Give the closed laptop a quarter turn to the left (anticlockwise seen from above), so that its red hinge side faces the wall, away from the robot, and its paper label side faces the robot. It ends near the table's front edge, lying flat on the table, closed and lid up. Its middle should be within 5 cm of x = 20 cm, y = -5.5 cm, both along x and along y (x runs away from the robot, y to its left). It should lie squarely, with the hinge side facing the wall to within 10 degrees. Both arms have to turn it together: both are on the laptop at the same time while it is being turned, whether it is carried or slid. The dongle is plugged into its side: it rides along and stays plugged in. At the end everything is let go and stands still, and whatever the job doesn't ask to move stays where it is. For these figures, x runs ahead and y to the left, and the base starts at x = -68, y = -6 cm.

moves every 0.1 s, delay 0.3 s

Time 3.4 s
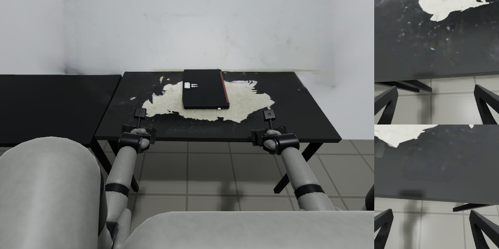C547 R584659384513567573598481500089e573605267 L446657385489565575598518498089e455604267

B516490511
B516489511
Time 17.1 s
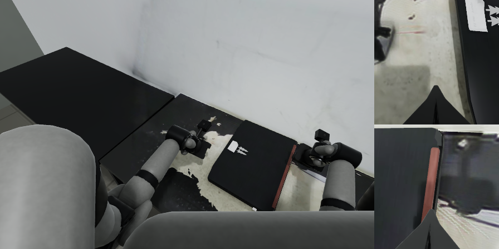C547 R611664357504583556586525456000e569608261 L518665364548582532576479439000e460600276

L508500497
R498499501 L505499499
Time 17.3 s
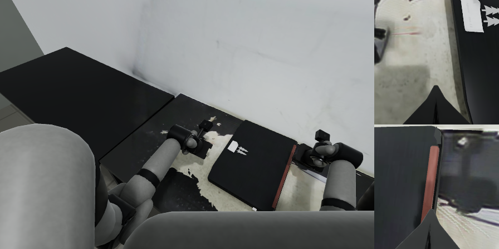C547 R611664356503583555586526455000e569608262 L519665363549582531575478438000e461600276

R497500501 L504499499
R498500501 L503500499
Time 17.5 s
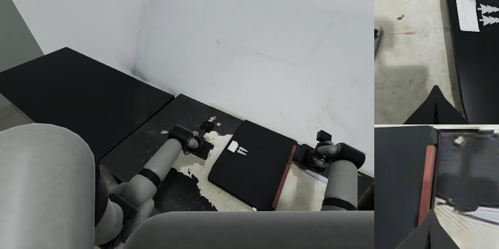C547 R612664356503583555585527454000e569608262 L521665362550582530575477437000e461600277

L502500499
hold
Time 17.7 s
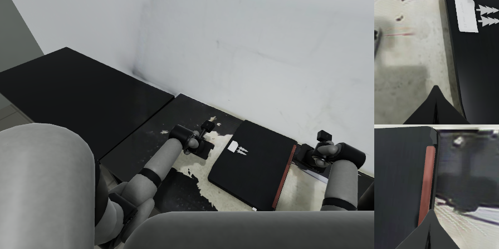C547 R612664356503583555585527454000e569608262 L521665363550582529574477437000e461600277

hold
hold
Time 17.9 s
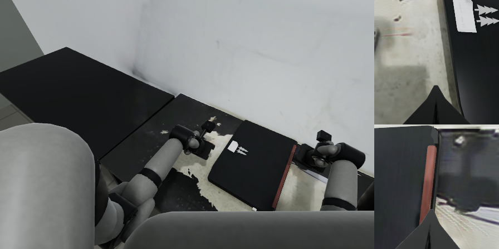C547 R612664356503583555585528454000e569608262 L521665362550582529574477437000e461600277

hold
R500502501 L502502500
R500505502 L503504499
R501506502 L504506498500499499500
R501505503 L503507498
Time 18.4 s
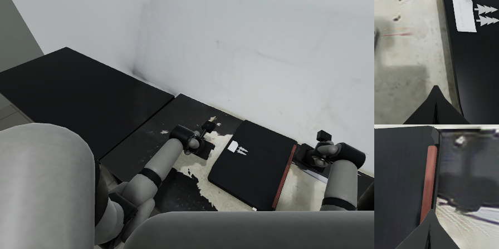C547 R611664356502583555584528454000e569608262 L522665362550582529574477437000e461600277

R502505504 L502507499
R502503504 L500508498
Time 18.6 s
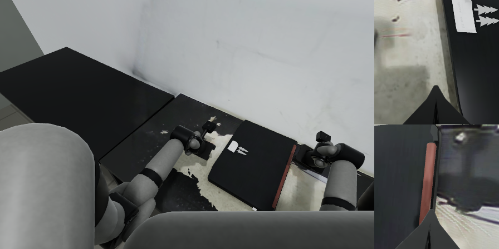C547 R611666356501584555584529454000e569607263 L522666362550581529574477436000e462600277

R500504504 L501507498500498500500
R500505504501500499500 L502507498
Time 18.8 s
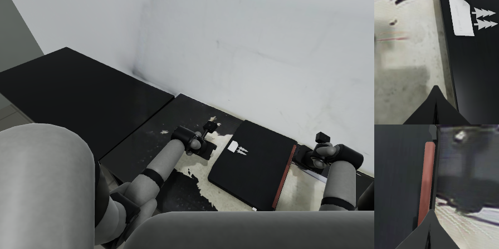C547 R611667356501583555583530453000e569607263 L524666363551581530573477436000e463600277

R500506503 L501508498501498500500
R501506503 L500509499
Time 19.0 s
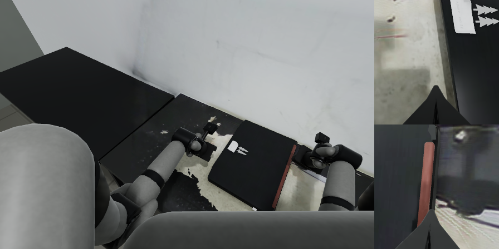C547 R611668357501583555583530453000e569607264 L524667362551581530574477436000e463600277

R501505503 L500508499501498500500
R501503503 L500506499
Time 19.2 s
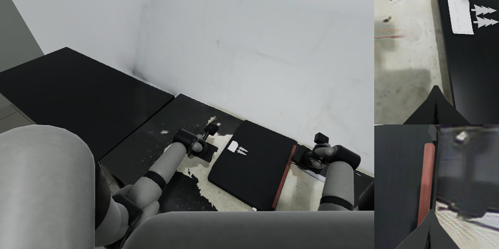C547 R611669357501583556583530453000e569607264 L525668362552580530574476437000e464601276

R501504503 L500506499
R502506503499500498500 L500508499500498500500
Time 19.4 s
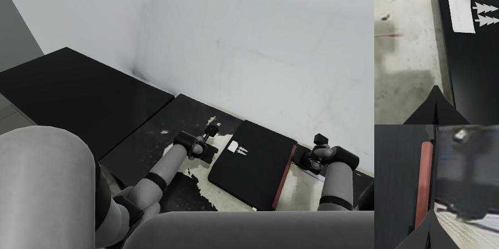C547 R612670358501583556583531453000e569607265 L526670361552580531574477437000e465601276

R501506503 L500508499
R502505504 L500509498500497500500
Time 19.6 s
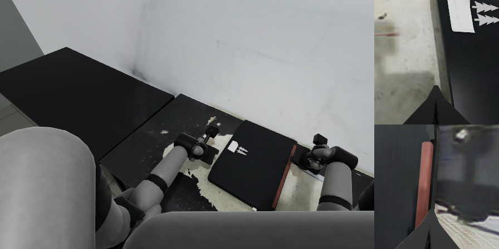C547 R611671358501583556583531453000e570606265 L526671361552579531574476437000e465601275

R502505504 L500508500501497500500
R502504502 L499507500
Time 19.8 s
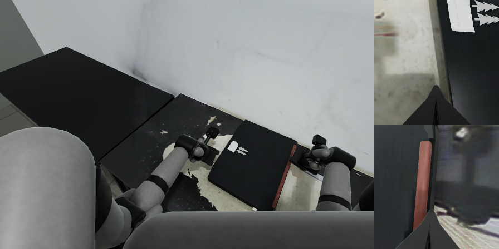C547 R612673358501583556582531452000e570606266 L527672361552579531574476437000e466602275

R501503501 L497506500
R501503501 L496505501
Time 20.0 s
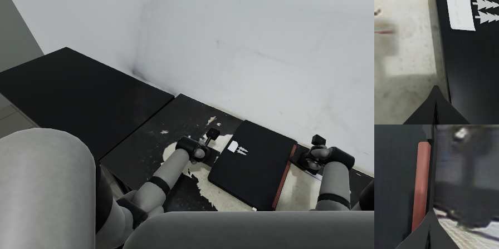C547 R612674359501583556582531452000e570606267 L528673360552579532574476438000e467602275

R501504501 L496505501
R501503501 L496505501
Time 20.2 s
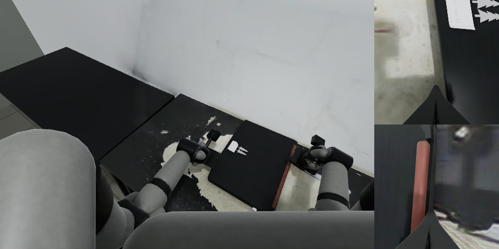C547 R612674359502583556582531452000e570605267 L529674360553579532575476438000e467602274

R500503501 L496505501
R501503501 L496505502
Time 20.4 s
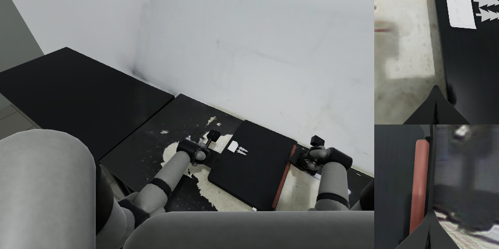C547 R612675359501583556582531452000e570605267 L529675360553579533575476438000e467602275

R501504501 L496506502
R501504501 L496505501
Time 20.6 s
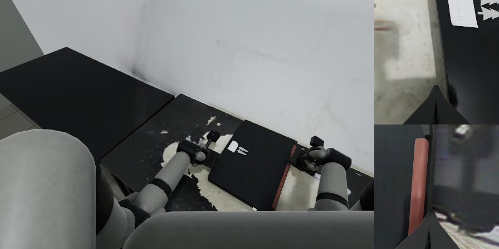C547 R612676359501583556582531452000e570605268 L528676360552579533575476438000e468602275

R500504500 L496506500
R499506499 L495507500
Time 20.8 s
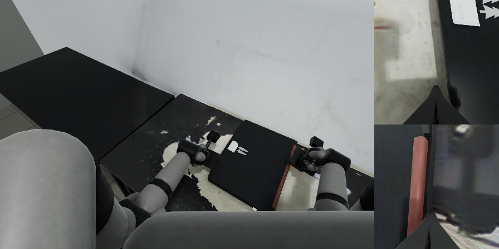C547 R611677359501583556582531452000e570605268 L528676360552579533575476438000e468602275

R500500500500500500500 L500500500500500500500
R500500500 L500500500
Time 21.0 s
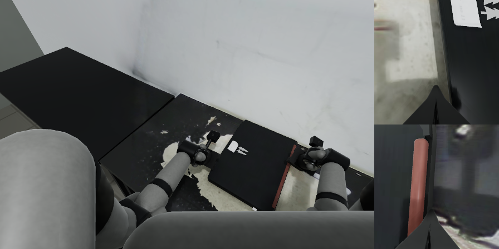C547 R612677360501583556582531452000e570605268 L529677361552578533575476438000e468602275

hold
R502500499
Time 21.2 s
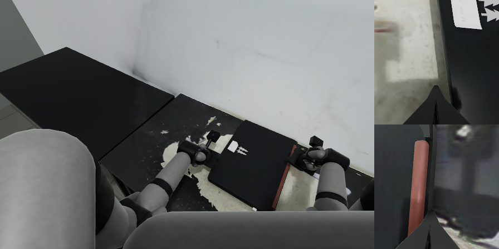C547 R612677361502582557582531452000e570605268 L529676361553578534575477438000e468602275

R502500499
R502500499 L499501499
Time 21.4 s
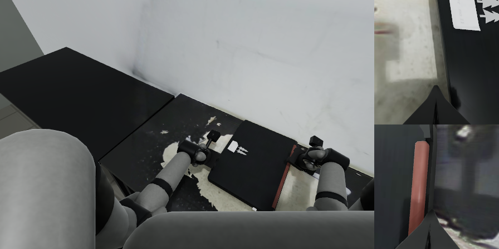C547 R612677361502582557582531452000e570605268 L529676361553578534575476438000e468602275

R498499498500500498500 L497499497
R494497497 L496498495499500501500
R494498495498501498500 L496497495
R492502496 L498500494
R492502500 L502502493
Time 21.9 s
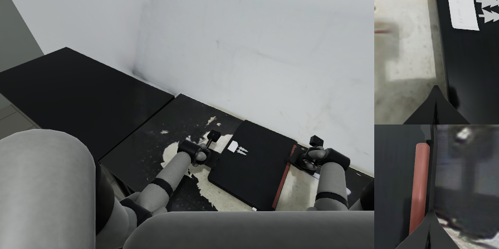C547 R612676361502582557582531453000e570605268 L529676361553578533575476438000e468602275

R492501502500499500500 L504503492
R491501503 L504502494499500500500
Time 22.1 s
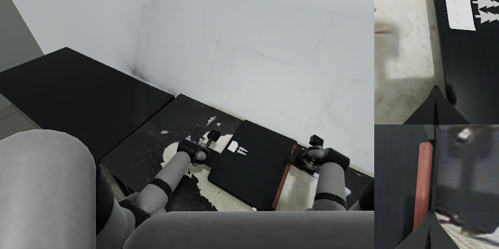C547 R611675360503582557582530452000e569606267 L529675360552578533575476438000e468602274

R490501504501498501500 L504502492498500499500
R488501505500497501500 L504503488497500499500
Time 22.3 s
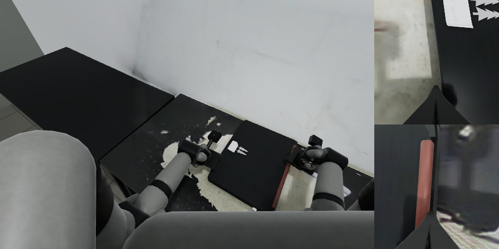C547 R610675360504583556582529451000e568606267 L529675359552579533575477438000e468603274

R487501506500496501500 L505503485497499498500
R488500506501496501500 L507503484497500498500
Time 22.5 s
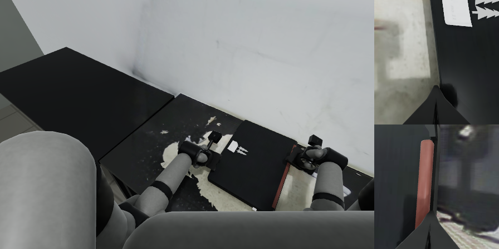C547 R610675360504583556582529451000e568606267 L529675359552579534575477438000e468603273

R488500507501495502500 L507504482496499498500
R488500507501494502500 L507504480495499498500
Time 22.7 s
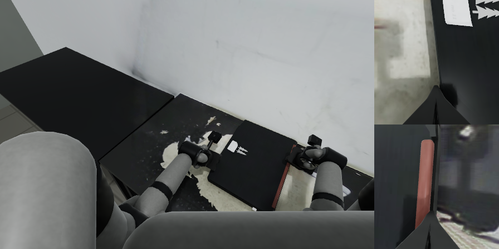C547 R610675360504583556583528452000e568606267 L529675358551579534576477439000e468603272

R488500507501494501500 L507504478495499497500
R488500507501494501500 L507505478495498497500
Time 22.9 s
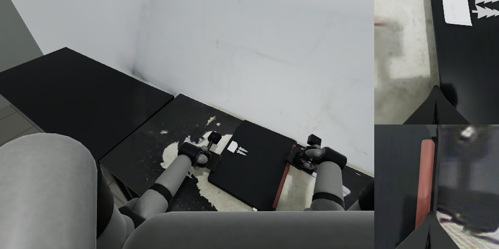C547 R610675360504583556584528453000e569606267 L529675357550579535577477440000e467604271

R487500507501495502500 L507505481496499497500
R487500507500495502500 L507505481496499497500
